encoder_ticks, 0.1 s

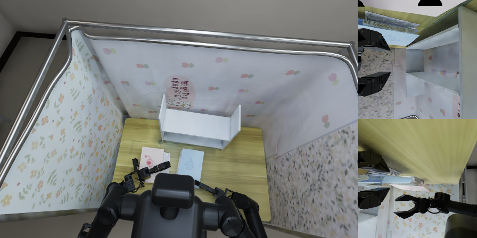R joints 52 -37 -15 -116 97 -53 -39, 158 -137 45, 36 92 -15, 1 15 99, 38. L joints 45 23 9 -131 102 50 -12, 238 39 140, 45 -89 0, 0 0 100, 50. Camera 33 -16 1280, 41 2 -91, 9 -100 2
2638,1624,1874,725,3147,1444,1606,38,2556,2314,2149,552,3209,2622,1908,50

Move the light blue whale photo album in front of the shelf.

2637,1625,1875,722,3143,1443,1612,0,2556,2314,2149,552,3209,2622,1908,50
